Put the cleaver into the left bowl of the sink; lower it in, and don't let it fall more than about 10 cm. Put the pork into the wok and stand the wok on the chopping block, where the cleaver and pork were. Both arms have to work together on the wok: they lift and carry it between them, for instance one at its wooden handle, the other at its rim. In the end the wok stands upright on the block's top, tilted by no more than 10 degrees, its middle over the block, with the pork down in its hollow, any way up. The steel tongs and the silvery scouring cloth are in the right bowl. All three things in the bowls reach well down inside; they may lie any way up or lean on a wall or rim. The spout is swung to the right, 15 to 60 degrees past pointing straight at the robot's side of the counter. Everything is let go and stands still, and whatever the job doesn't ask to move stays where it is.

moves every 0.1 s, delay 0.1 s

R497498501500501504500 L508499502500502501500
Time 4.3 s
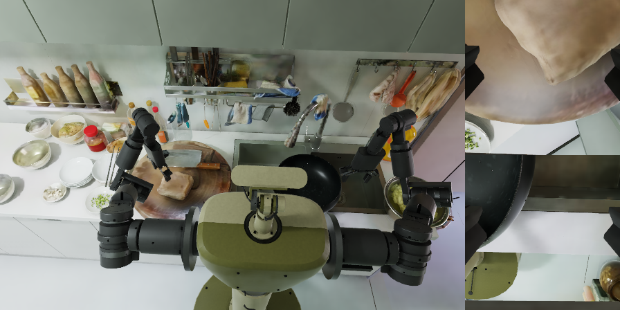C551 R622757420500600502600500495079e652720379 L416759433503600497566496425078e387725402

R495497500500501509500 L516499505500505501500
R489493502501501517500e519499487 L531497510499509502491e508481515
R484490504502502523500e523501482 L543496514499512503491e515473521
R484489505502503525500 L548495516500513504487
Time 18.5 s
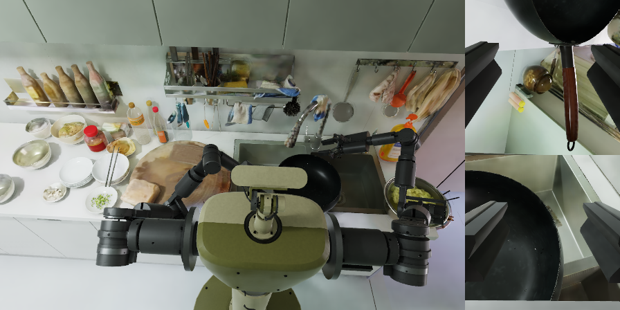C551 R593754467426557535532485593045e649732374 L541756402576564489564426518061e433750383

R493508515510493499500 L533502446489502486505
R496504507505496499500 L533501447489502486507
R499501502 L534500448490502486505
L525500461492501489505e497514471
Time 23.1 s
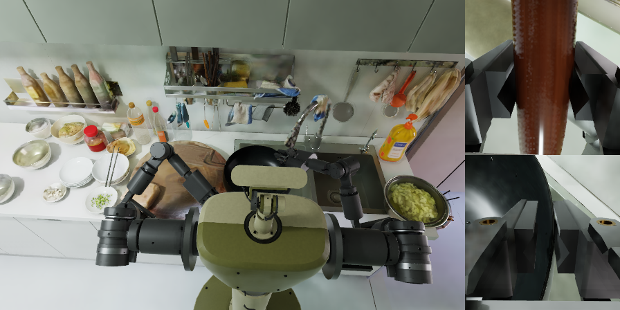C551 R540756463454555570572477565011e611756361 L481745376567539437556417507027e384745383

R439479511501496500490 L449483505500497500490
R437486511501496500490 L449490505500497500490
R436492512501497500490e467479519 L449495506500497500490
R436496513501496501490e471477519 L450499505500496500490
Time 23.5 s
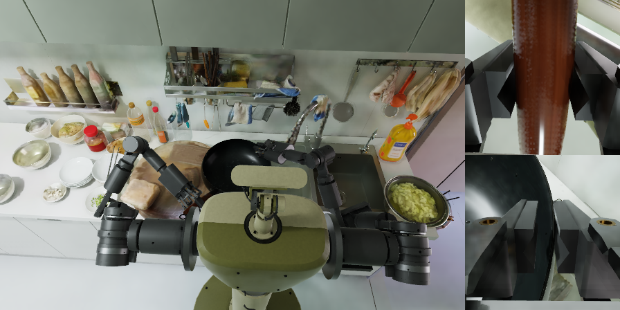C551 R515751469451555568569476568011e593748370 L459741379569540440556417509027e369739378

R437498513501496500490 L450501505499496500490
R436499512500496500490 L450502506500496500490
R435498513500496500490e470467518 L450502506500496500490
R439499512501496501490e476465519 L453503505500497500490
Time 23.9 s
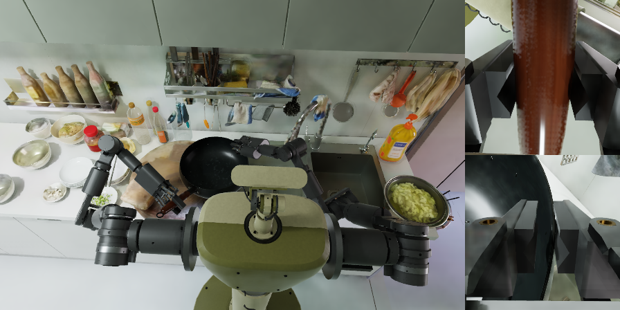C551 R492752474448555565565476572011e582739375 L441741381572540444555417512027e359735371

R444501511502496500490 L456505505500497500490
R461510507 L469513503
R476517502e492487505 L480521501
R490517501e504493507 L491518500
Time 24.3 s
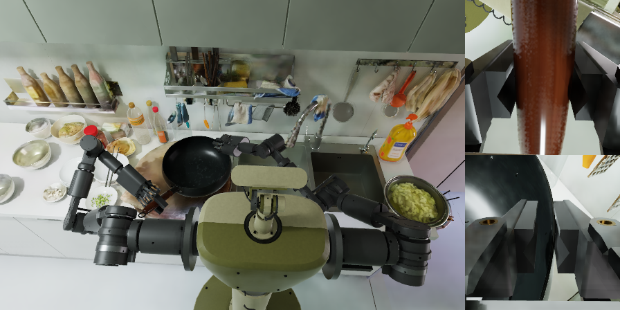C551 R472758478446555564563476574011e573728380 L424747384574540446555417514027e353732365

R497510502 L498512500
R499503501 L500506500
hold
hold
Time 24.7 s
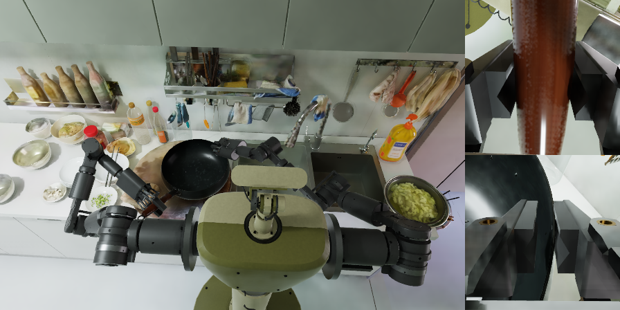C551 R471761478446554564562475574011e573727381 L424750384574540446554417514027e354733364

hold
R499498501
hold
R500499500500500501521 L500500500500500500528
R500499500500500500521 L500500500500500500528
R501490498500500500519 L493494505500500500526
R504485496499500500506e510492510 L487490510500500500509
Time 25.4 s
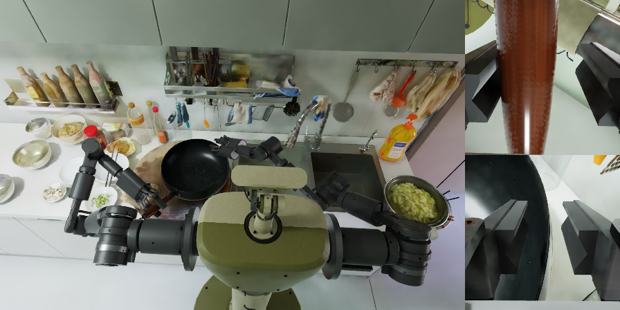C551 R470758478445554564562476574029e574726382 L423749385575539446554417515053e353732365

R505475495e513489514 L473481518501498500500
R508469495 L461473525501497499500
R511463500503503506500 L455482524504490497506
R514462507504507512500 L454495520507482495506
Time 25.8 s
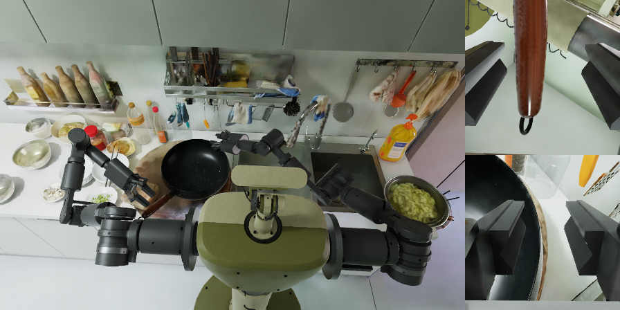C551 R472745476444551565564477573029e578724385 L412741393578539451551415515053e350726368

R518465514506510516508e522515500 L455505515508478494510
R520465519508511520508e522519496 L457509513509477493507
R521468520508511520510 L457511512509476493510e493506461
R519470519507511519506 L457511512508476493507e496507465
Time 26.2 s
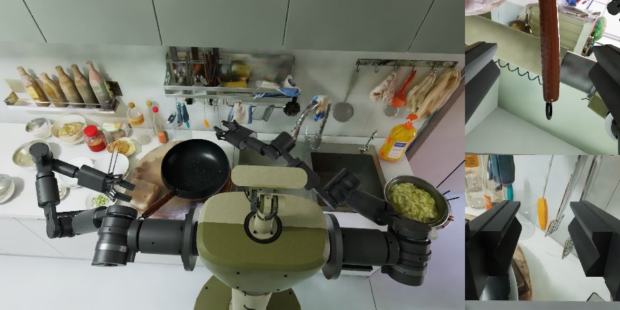C551 R481727483444526579580492560037e584732382 L391743400594533487535408517063e345726354

R514478513505508514506 L457511512508476493510
R509487508504505509500 L457512512508476492507
R504495504502502504500e505500501 L461518512509475492509
Re508495507 L466524512509475492506
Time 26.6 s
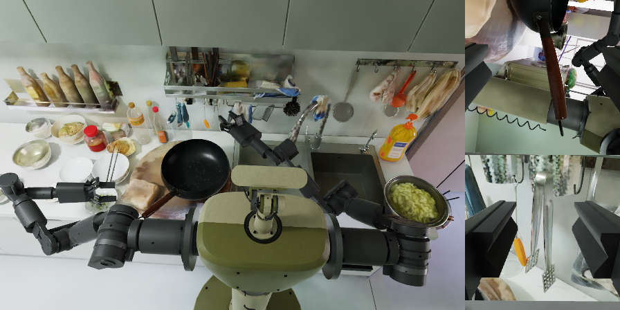C551 R485720487448512584585501553041e584737378 L373748406595520525518402513072e347731343

L479537510508477492506
L490546510507479493500
L499551508506481494500
L505551507506483494500
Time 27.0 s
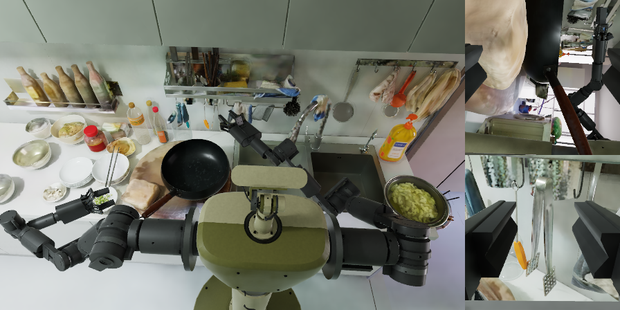C551 R485720487448512584585501553041e586736379 L368766410583506555505400504076e355741335

Re506495507 L505539505504489496500
Re507494508 L504525503502493497500
L501510502501497499500
L501503500
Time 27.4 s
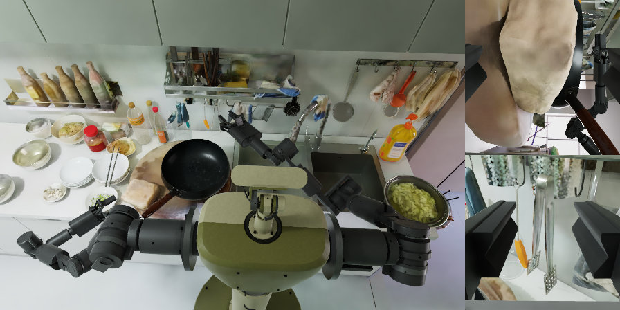C551 R485720487447512584585500553041e587735380 L370778411576500565500400501076e361748333

hold
hold
hold
hold
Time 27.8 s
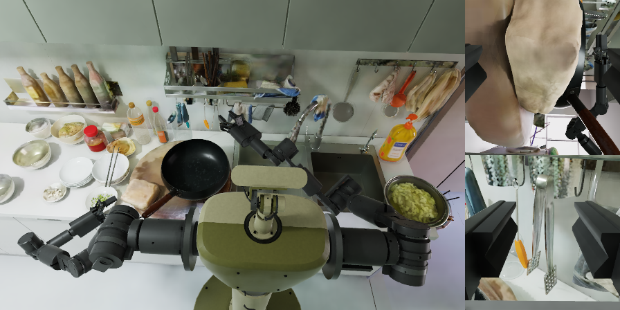C551 R485720487447512584585501553041e587735381 L370778412576500565500400500076e362748333

hold
hold
R495501507 L505500505
R490502514 L510500511
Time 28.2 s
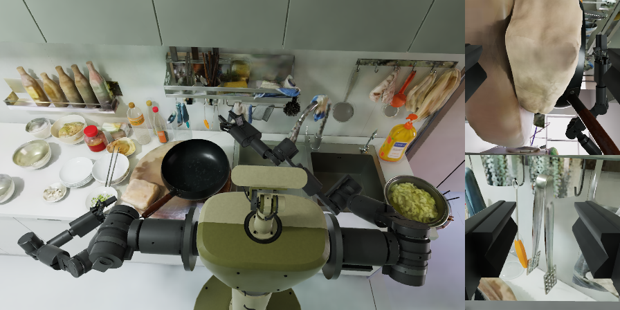C551 R484721489448513584585500553041e586733381 L370778412576500565500400500076e363749333

R483503522 L514500513
R478503529 L516500514
R480501526e480469512 L514500513
R484500521e484471510 L511500511
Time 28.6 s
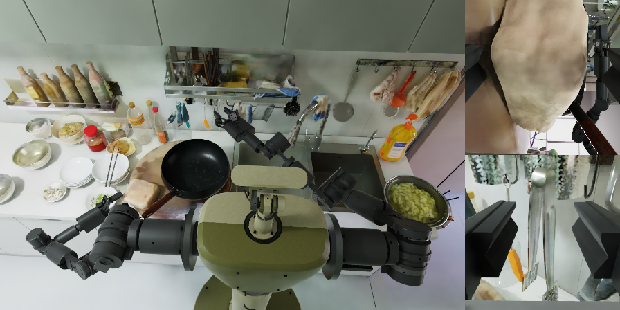C551 R478723498448513584585501552041e580727384 L375777417576500565500400500076e367752333

R488500516 L506500505
R490500513 L502500501
R494500507500500500460 L500500500500500500460
R497498501500500500460 L500500500500500500460
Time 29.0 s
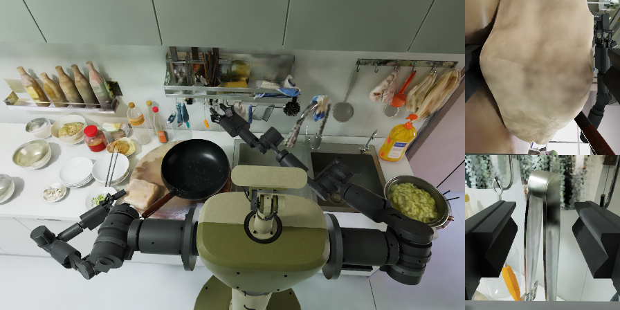C551 R474724505448514584585501552030e574718387 L377778419576501565501400500068e369753333

R500499500500500500471 L499501499500500499460
R500499500500500500482 L500496502501500499460e501501501
R500500500500500500482 L499499499500500500460
R500500499500500500482 L499500499500500500460
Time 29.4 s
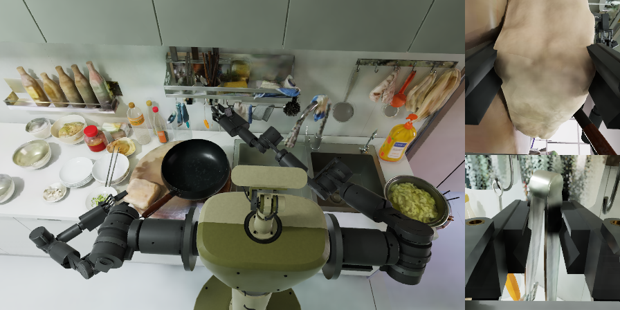C551 R474724505448513584585501552019e574717387 L377778419576500565500400500051e368753333

R500500500
hold
hold
hold
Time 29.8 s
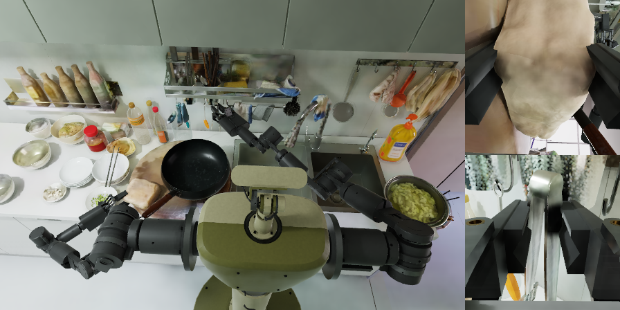C551 R474724505448513584585501552019e574717387 L377778419576500565500400500051e368753333

hold
R500497500 L499495499
R500494500 L498491498
R500493500 L497489497
R500492500 L497488497
R500496500 L499493498
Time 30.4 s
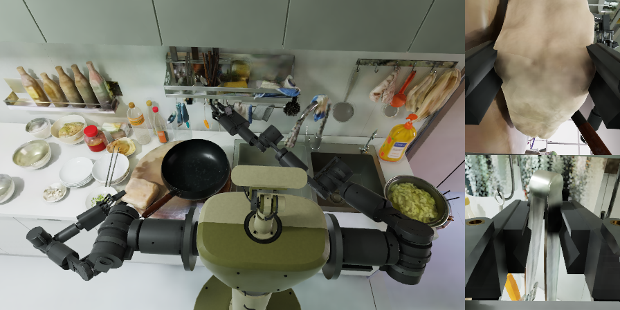C551 R473721505448513584585501552019e574716387 L375775418576501566501400501051e368753332

L500497500
hold
hold
R500500494 L500489501
R500499488 L500479502
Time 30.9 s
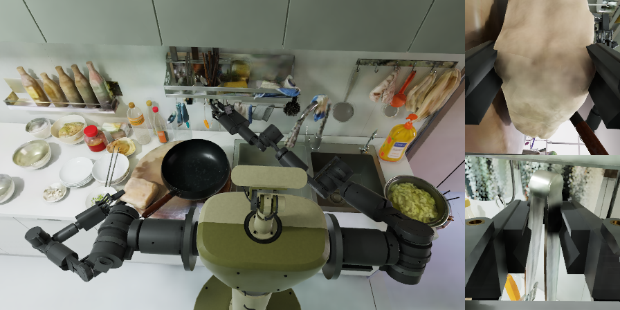C551 R474720504448514584585501552019e575718387 L375773418576501565500400501051e367752331

R506500482 L502465505499506505490
R511500478 L504454508498513510490
R530501472497502498490 L504449510499517513490
R546499466495503497490e547521504 L504451511498519514490
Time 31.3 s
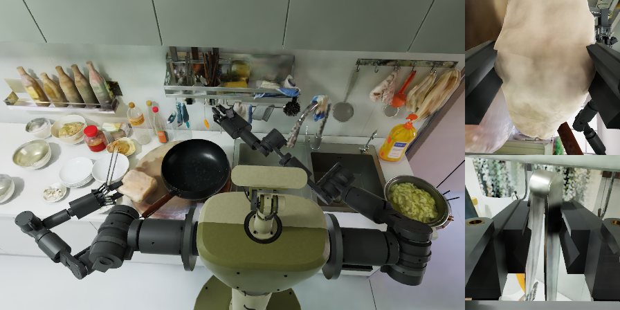C551 R479719494449514585586500552019e582725386 L377756420584512552512401503051e360745336

R553502464493503496490e550514507 L505451513498520515490
R555504465493503495490 L506451513498520515490
R554505465491504495490 L517456517498519514490
R554508466488505494490 L527462520498518514490
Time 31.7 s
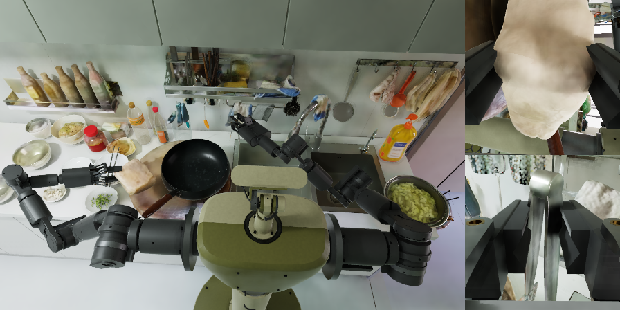C551 R498719480454525585588501548019e597730387 L380739425591530528531405500051e347728351

R553507466487505494490 L539474524498516512490
R552507466488504493490 L547483527499513510490e506477546
R552508467488504493490 L552489527499512509490e514484548
R554509468487504493490e526480512 L553490528499512509490
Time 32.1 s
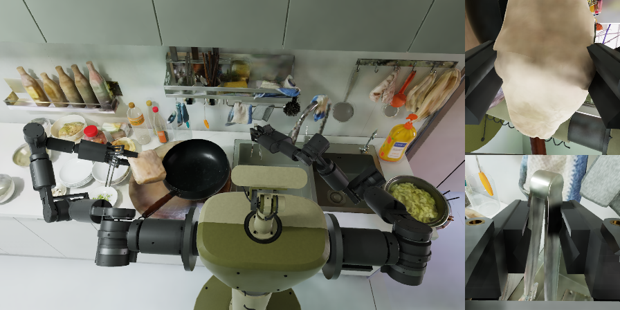C551 R523724463464547580591501541019e609727389 L400729435588548504548412494051e347713372

R555512472486503493490e532478511 L554491527499512509490
R558514477486502492490 L554490528500512508490
R559519483485501492490 L553490528500512508490
R559523487484499492490 L554490527499513509490
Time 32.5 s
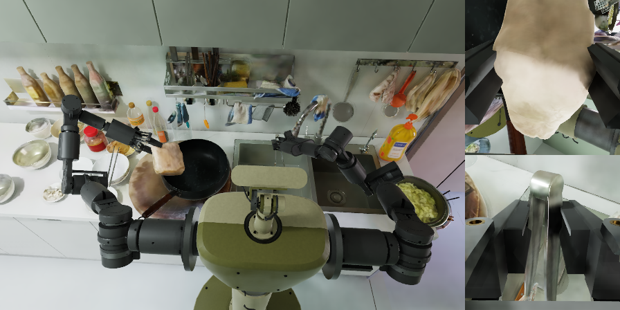C551 R547730453472567569592500538019e622720392 L422727446580559488557419486051e360703393

R560526490483499493490e545486495 L554494525499512509490
R560527492483499493490e545485493 L553499523499511508490
R560526494484498492490 L546516514499508505490
R559527493484498492490 L540529506499505504490
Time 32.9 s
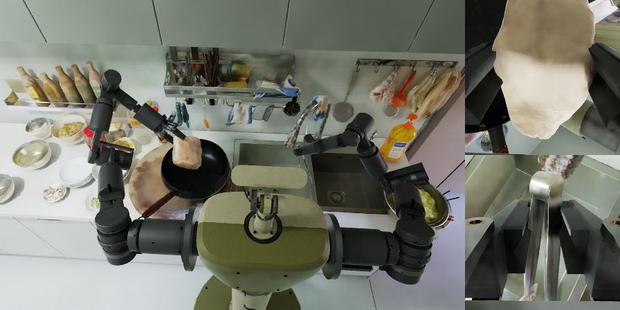C551 R568741449478583552591499541019e637716390 L441727455572566477562425479051e378693408

R556532494485496492490 L529540498e517532503
R553537496485494492490 L523544494e508544496
R547542499487491492490 L517543494
R542547501489488493490 L515540494
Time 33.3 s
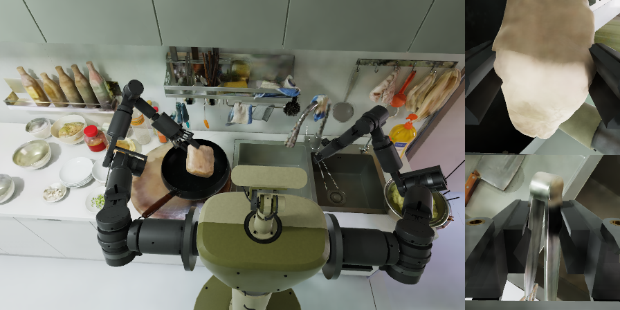C551 R594757447486595528586497551019e648714385 L453746454569568474564426478051e385703410

R538550502490487493490 L509528497
R535551503491487493490 L503518499
R532552504492486493490 L501508500
R532553504492486493490 L500503500
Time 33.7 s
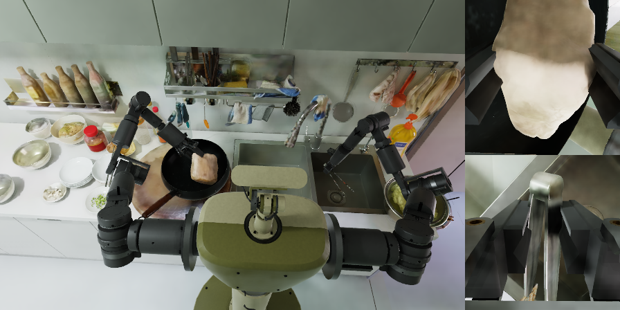C551 R609778448492599513572497569019e650717382 L455754453569568474564426478051e386710408

R525556503493489494490
R518558502494491495490
R510560501495493496490
R504561501497496497490
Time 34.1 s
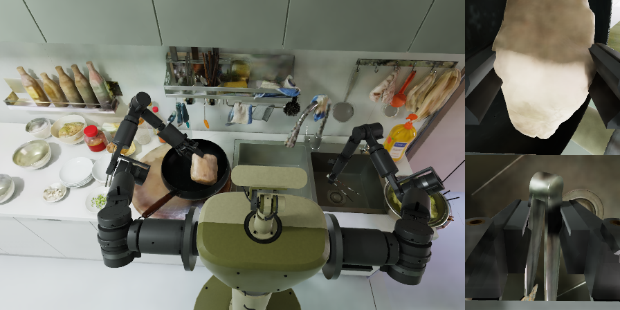C551 R617803449498600503561499579019e644721383 L455755453569568474564426478051e386710408

R500562500498497497490
R499563499498497497490
R498559499499498498490
R499555499499498499490
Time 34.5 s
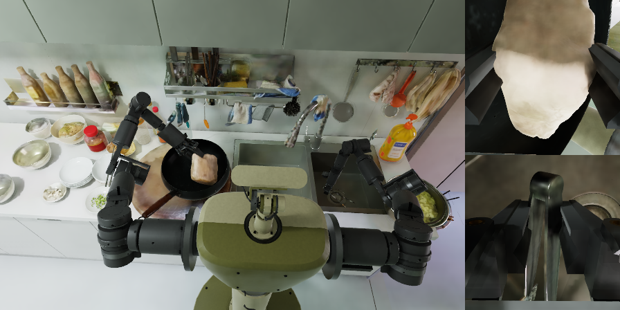C551 R618828449502600500557498582019e635727384 L455755453569568474564426478051e386710408

R499540499
R498525500
R499511500
R499502500 Le502505499
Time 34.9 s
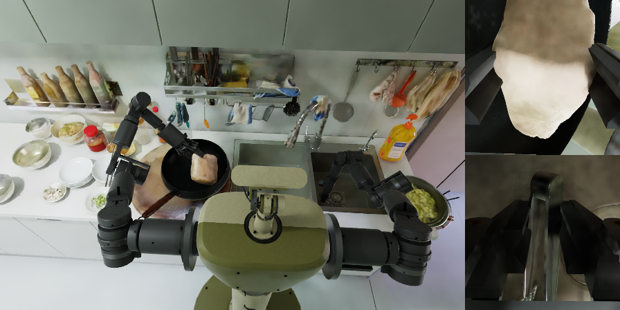C551 R618841449503600499556499583019e628730385 L455755453569568474564426478051e386710408

Le502504499
hold
hold
hold
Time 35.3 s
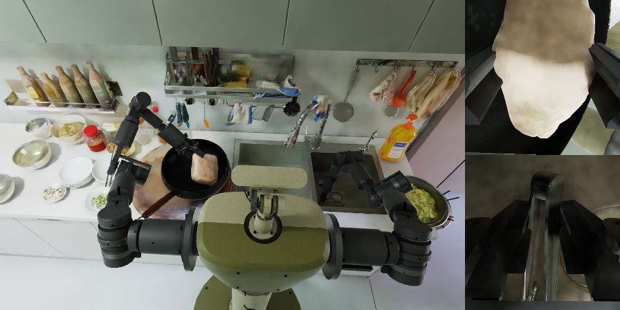C551 R618841449503600499556499583019e627730385 L455755453569567474564426478051e387711408

hold
hold
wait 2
R500500500500500500533 L500502500
R500500500500500500533 L500504500
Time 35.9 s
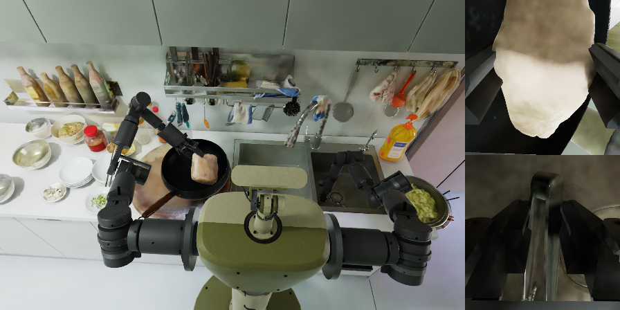C551 R618841449503600499556499583020e628730385 L455755453569567474564426478051e387711408

R500489499500502500529 L500504500
R499479498501504501511 L500505500
R501460496502508502500 L500502500
R501444493502511502500
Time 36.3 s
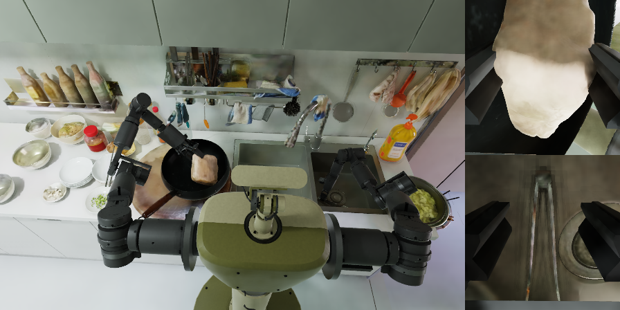C551 R617831448501600501562499578049e635729383 L455756453569567474564426478051e387711408

R502438493502512503500 L499500500501500500528
R501437493503512503500 L498499500501500500528
R497436494505513503500 L493494502500500500526
R492437494506513504500 L488489504500500500510
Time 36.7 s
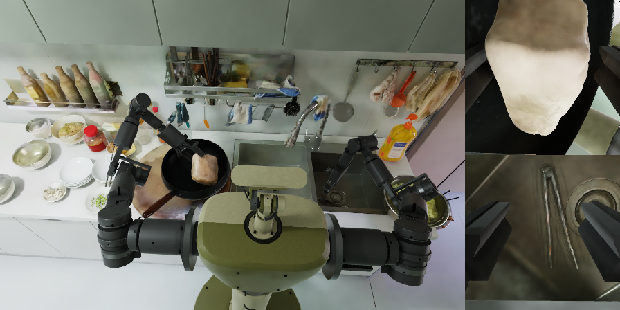C551 R617808446498600505575498566049e647726379 L455755453569567475563426478072e386711408

R484440495508514505500 L484483507
R477441496510515505500 L480481507
R471444495512515506500 L481469507501498501500
R468446496513515506500 L483459507501497502500
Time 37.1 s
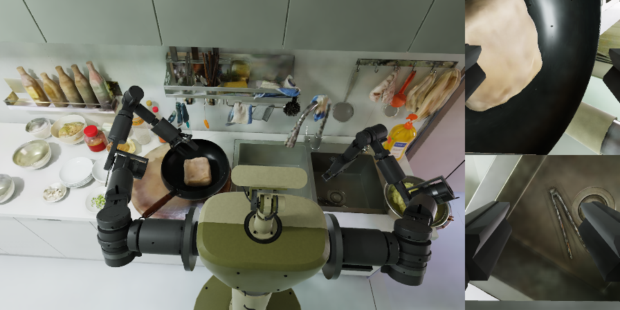C551 R606779444492597522590497544049e653722377 L447745456570567476564426479077e384702410

R466447496514515506500 L477455505501496502500
R465447497514515505500 L470455503501494502500
R460450500514513505500 L457465501501492502500
R454452503515511504500 L447474498501491501500e475491488
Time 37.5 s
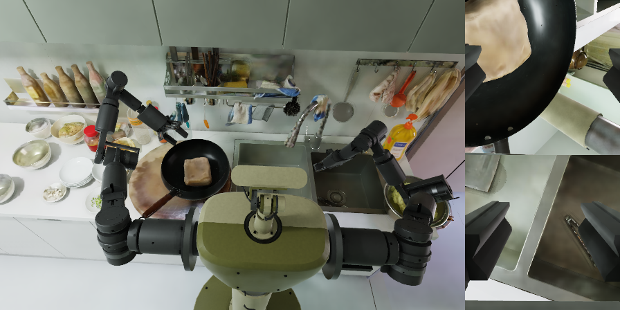C551 R591757443492590543598499521049e648719382 L435727458570569483567428483077e378693408

R448458506516509503508 L444478497500491500500e475491486
R443463509516507502508 L446480497500491500500
R440466511516506501511 L460484498500493500500
R438468512516506501507 L474490499500495500500
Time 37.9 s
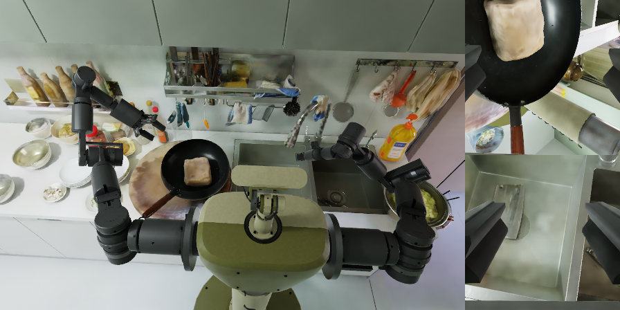C551 R568741447496577564600499507057e630712392 L414719457572569492569428492077e369688404

R438470513516505502509 L488496499
R439470515516505502506e442481510 L496499500
R446474527516505504507e455484505 L499501500
R451477539515505506505
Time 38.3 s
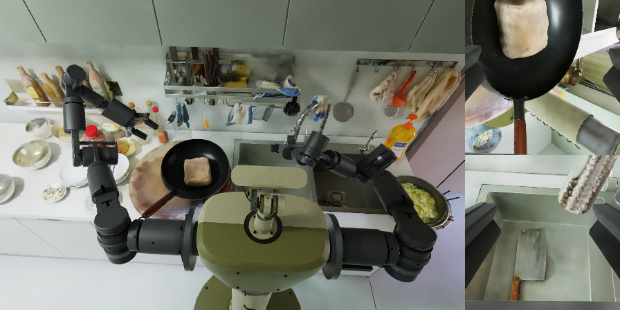C551 R543729455499560580600503499064e608708398 L411718457572569493569428494077e367686402

R464486549513504509500
R471491555512503510500
R478494558510503509500
R477494557510502509500
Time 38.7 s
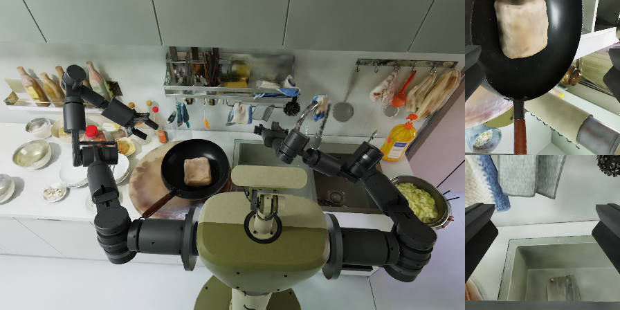C551 R531724478497545589599516495066e600708397 L411718457572569493569428494077e367686402

R484496543508502508500
R489498527505501505500
R495499513
R499500503
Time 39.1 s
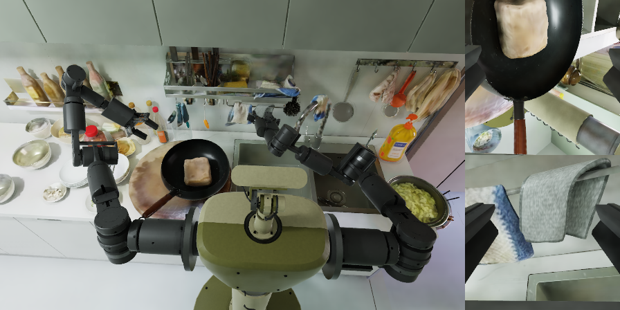C551 R526723492496537593597524495066e596710396 L411718457572569493569428494077e367686402

hold
hold
R499508507499502500500
R498514515498503500500
R497518520498503500500
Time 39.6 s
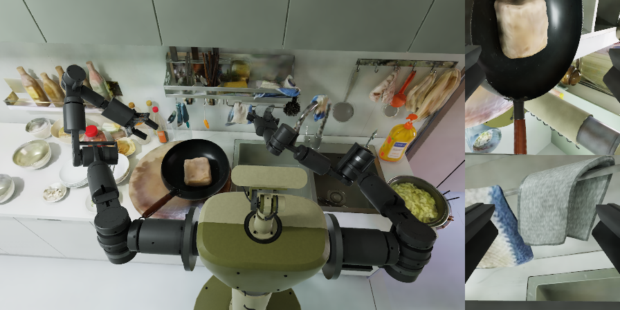C551 R526726495498538592597524492066e594710396 L411718457572569493569428494077e367686402

R497519522498504500500
R497514518
R498508513
R504503507
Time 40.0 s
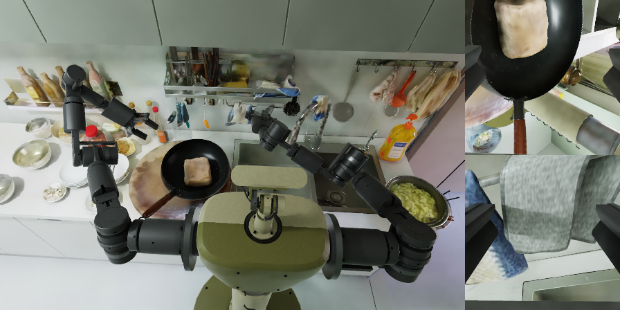C551 R526732502501540592596524488066e589709395 L411718457572569493569428494077e367686402

R509501502
R513500501
R515500501
R513501501
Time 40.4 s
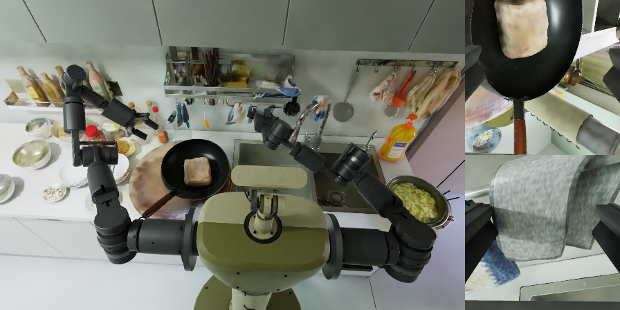C551 R530731503501539592596525488066e592710395 L411718457572569493569428494077e367686402

R512501501
R504501500
R497501500
R494500500e497494501
